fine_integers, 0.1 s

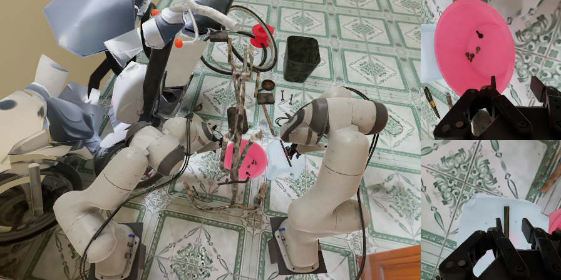R 423 -510 231, -20 -2 -98, -12 99 1, 36. L 507 -89 192, -7 -49 -87, 4 87 -49, 57. Camera -183 11 1424, 53 -3 -85, -4 -100 1
42311,-51032,23106,1722,-29332,56,3648,50693,-8921,19155,-818,-29777,7816,5659

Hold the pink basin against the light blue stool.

41181,-50939,24747,1836,-29180,186,3602,49900,-7877,20248,-886,-29772,7517,5583
